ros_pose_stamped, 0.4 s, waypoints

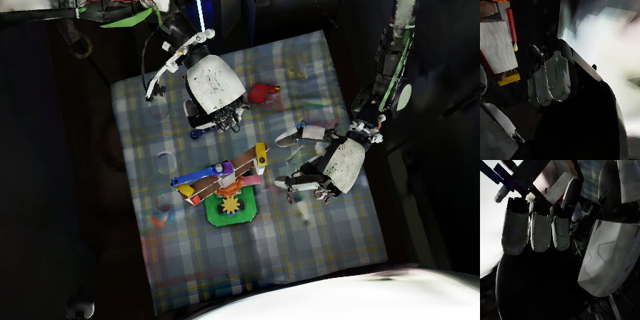R 391 -41 150, 12 25 -96, -85 -47 -23, 29, tips 39 103 72, 40 48 77, 22 77 8, 37 76 -6, 51 75 -20. L 499 70 132, -28 -95 16, 96 -28 2, 57, tips 43 -112 70, 41 -29 72, 27 -70 9, 41 -69 -5, 55 -66 -17. Camera 666 -52 1104, -19 5 -98, 23 97 0
right_pose: {position: {x: 0.3909, y: -0.0411, z: 0.1504}, orientation: {x: -0.857, y: 0.495, z: 0.014, w: 0.140}}
right_gripper: {position: 0.0291}
right_thumb: {thumb_x: 0.0387, thumb_y: 0.1029, thumb_z: 0.0721}
right_index: {index_x: 0.0405, index_y: 0.0484, index_z: 0.0772}
right_middle: {middle_x: 0.0218, middle_y: 0.0774, middle_z: 0.0075}
right_ring: {ring_x: 0.0374, ring_y: 0.0759, ring_z: -0.0055}
right_little: {little_x: 0.0512, little_y: 0.0750, little_z: -0.0196}
left_pose: {position: {x: 0.4990, y: 0.0704, z: 0.1321}, orientation: {x: 0.525, y: 0.382, z: -0.604, w: 0.462}}
left_gripper: {position: 0.0568}
left_thumb: {thumb_x: 0.0434, thumb_y: -0.1117, thumb_z: 0.0701}
left_index: {index_x: 0.0414, index_y: -0.0287, index_z: 0.0722}
left_middle: {middle_x: 0.0266, middle_y: -0.0701, middle_z: 0.0086}
left_ring: {ring_x: 0.0411, ring_y: -0.0686, ring_z: -0.0049}
left_little: {little_x: 0.0550, little_y: -0.0662, little_z: -0.0174}

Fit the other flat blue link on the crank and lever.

right_pose: {position: {x: 0.3714, y: -0.0717, z: 0.0557}, orientation: {x: -0.743, y: 0.617, z: 0.200, w: 0.168}}
right_gripper: {position: 0.0362}
right_thumb: {thumb_x: 0.0387, thumb_y: 0.1027, thumb_z: 0.0720}
right_index: {index_x: 0.0405, index_y: 0.0487, index_z: 0.0771}
left_pose: {position: {x: 0.4991, y: 0.0703, z: 0.1322}, orientation: {x: 0.526, y: 0.381, z: -0.604, w: 0.462}}
left_gripper: {position: 0.0633}
left_thumb: {thumb_x: 0.0434, thumb_y: -0.1112, thumb_z: 0.0701}
left_index: {index_x: 0.0415, index_y: -0.0293, index_z: 0.0721}
